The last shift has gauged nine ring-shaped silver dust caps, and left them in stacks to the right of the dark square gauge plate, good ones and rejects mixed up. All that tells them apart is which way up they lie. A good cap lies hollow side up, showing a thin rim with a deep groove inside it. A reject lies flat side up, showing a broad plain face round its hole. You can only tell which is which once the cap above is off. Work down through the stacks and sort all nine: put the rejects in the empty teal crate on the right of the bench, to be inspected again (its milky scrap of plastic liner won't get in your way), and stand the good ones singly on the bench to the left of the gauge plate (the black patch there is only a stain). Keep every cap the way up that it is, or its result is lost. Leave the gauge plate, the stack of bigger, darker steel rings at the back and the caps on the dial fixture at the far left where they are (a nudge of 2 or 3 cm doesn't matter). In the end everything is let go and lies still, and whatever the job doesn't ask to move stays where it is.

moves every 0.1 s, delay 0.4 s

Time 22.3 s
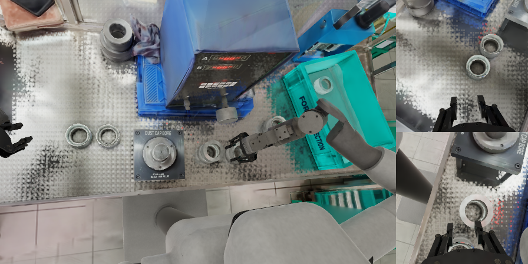C570 R577685278444580477461499592034e678621248 L437676285551576541563500422034e433606185

R478513492
R477522490
R482528491
R491527494
R496522496
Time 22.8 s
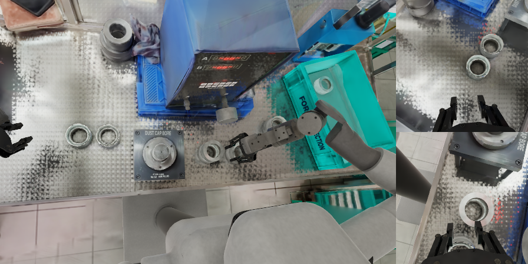C570 R575688278444580478462499593034e678622248 L437676285551576541563500422034e433606185

R499515499
R499510499
R499506500500500500466
R499503500500500500466
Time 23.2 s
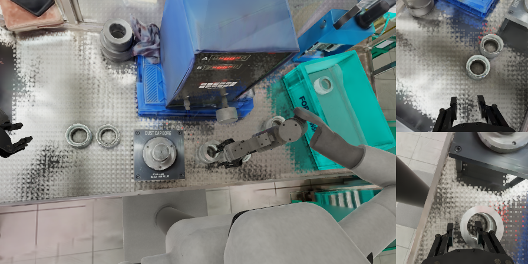C570 R569697275444580477462500592034e675624254 L437676285551576541563500422034e433606185

R500501500500500500479
R500501500500500500489
R500501500500500500489
R500501500500500500489
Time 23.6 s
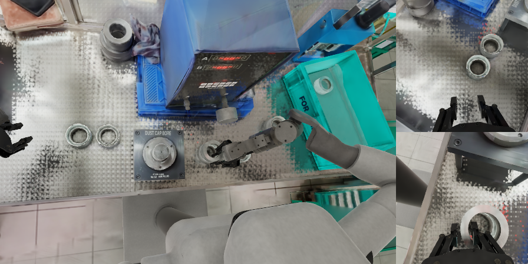C570 R569701275444580477462500592017e674625255 L437676285551576541563500422034e433606185

R502485501
R504469501500501500490
R520458508501507501490
R537458514502513501490
R551468519502517500490
R556477518502518501490
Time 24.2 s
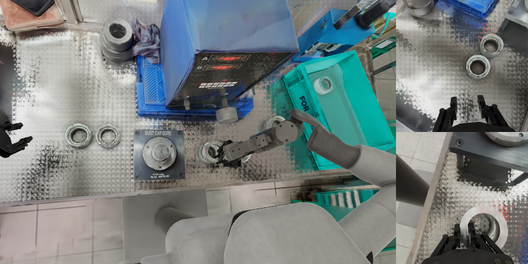C570 R570698275445580476462501592013e675625252 L437676285551576541563500422034e433606185

R559484519501520501490
R559488520501520501490
R559488520501520501490 L515498499501503499500
R559487521501520500490e497488463 L531497499502505498500
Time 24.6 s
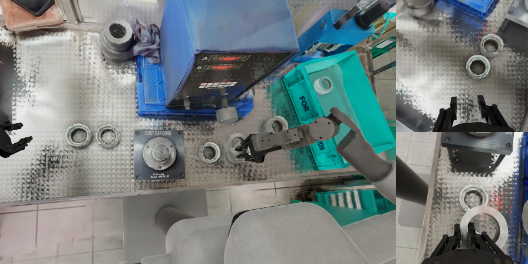C570 R586685280441580487479501598013e682621235 L437676285551576541563500422034e433606185

R558484523501521500490e496486471 L551497499503509496500
R558485522500521500490 L563498498503511495500
R555481524500521500490 L568499497503512495500
R553478528501520500490 L569499497502512495500
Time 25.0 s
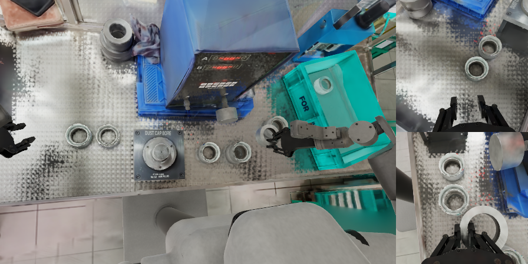C570 R609680288439579504507500600013e684619215 L441676285552575541562500421034e433606184

R552478531502519501490 L569498497502513495500
R554481532502519501490e500492504 L569496497502513495500e494509516
R555489533501517500490e501491511 L567496496502514496500e492513521
R557499532500515499490 L567498494501514496500
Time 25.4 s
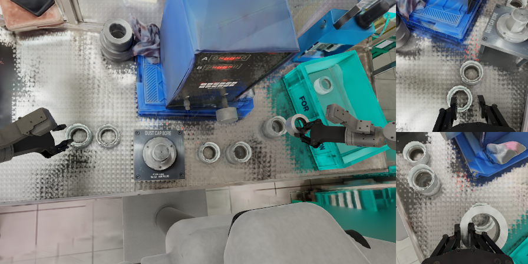C570 R632675298443580521536501593013e683616206 L465675285562570536550500413034e433606184

R557506533500514500490 L568497495501514497500
R558508533500512500490 L568496495501515497500
R556515532500511500490 L568494494501515497500
R555521531500510500490 L568494494501515498500
